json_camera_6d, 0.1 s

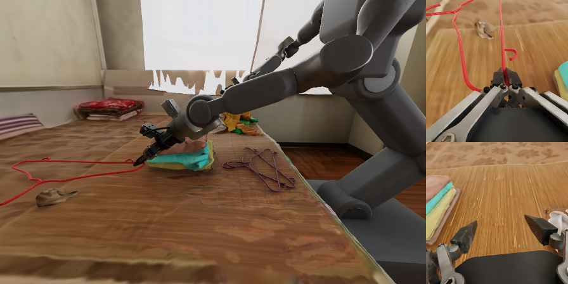R 4 -184 1146, -77 62 16, -6 -32 94, 87. L -257 74 599, -79 54 29, 15 -29 94, 6. Camera 364, 1 -95 -32
{"right": {"position": [0.004, -0.184, 1.146], "rotation": [-0.640, -0.712, -0.288, -0.064, -0.324, 0.944], "gripper": 0.087}, "left": {"position": [-0.257, 0.074, 0.599], "rotation": [-0.600, -0.786, -0.147, 0.151, -0.292, 0.944], "gripper": 0.006}}

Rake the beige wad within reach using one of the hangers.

{"right": {"position": [0.004, -0.185, 1.145], "rotation": [-0.640, -0.713, -0.287, -0.062, -0.325, 0.944], "gripper": 0.088}, "left": {"position": [-0.259, 0.072, 0.598], "rotation": [-0.599, -0.787, -0.146, 0.151, -0.290, 0.945], "gripper": 0.000}}
